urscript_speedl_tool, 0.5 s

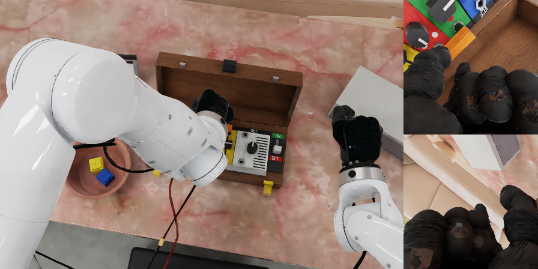R 317 771 339, 5 84 54, -9 54 -84, 32, tips 9 -123 200, 6 -169 199, 8 -122 129, 21 -120 123, 31 -118 111. L 17 858 385, -1 100 3, 16 -3 99, 22, tips -5 125 187, -7 163 190, -1 122 126, 9 123 120, 18 125 101. Camera 957, 0 93 38, 100 0 0

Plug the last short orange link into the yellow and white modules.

speedl(in_tool([0.000, 0.000, 0.000, 0.00, 0.00, 0.00]), a=5) # right
rq_move(163) # right
set_thumb([0.000, 0.000, 0.000]) # right
set_index([0.000, 0.000, 0.000]) # right
set_middle([0.000, 0.000, 0.000]) # right
set_ring([0.000, 0.000, 0.000]) # right
set_little([0.000, 0.000, 0.000]) # right
speedl(in_tool([0.186, -0.030, -0.043, 0.04, 0.10, -0.21]), a=5) # left
rq_move(165) # left
set_thumb([-0.006, -0.006, 0.003]) # left
set_index([-0.005, 0.009, 0.004]) # left
set_middle([0.000, 0.000, 0.000]) # left
set_ring([0.000, 0.000, 0.000]) # left
set_little([0.000, 0.000, 0.000]) # left
